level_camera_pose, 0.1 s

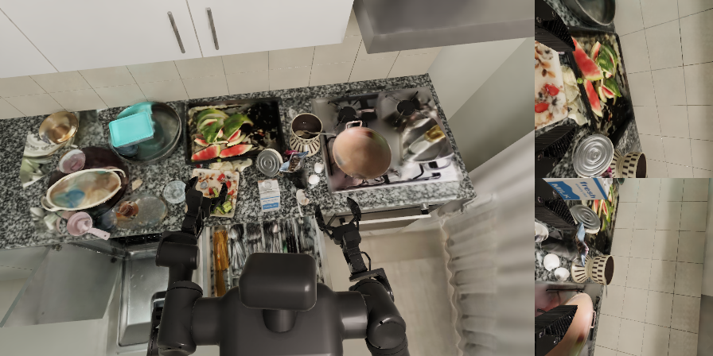R 214 1060 344, -23 12 97, 96 -12 24, 101. L -235 1092 438, 18 38 91, 97 7 -22, 98. Camera 1262, -2 93 38, 100 2 0
R554765336477512597596488524101 L441773359518538591597507478098

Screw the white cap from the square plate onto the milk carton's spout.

R548767334467505594592478533093 L439773360522546586594513469084
